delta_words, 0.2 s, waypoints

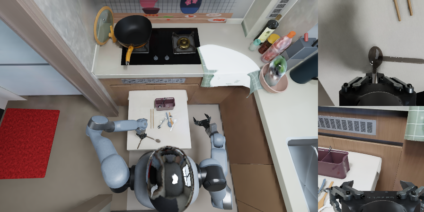R 352 1214 371, -24 56 79, 96 0 29, 103. L -153 1403 198, -8 97 -23, 95 0 -32, 12. Camera 1416, 1 94 35, 100 -1 0

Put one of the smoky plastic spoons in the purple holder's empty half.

L right 0 tipaway 0 close 12
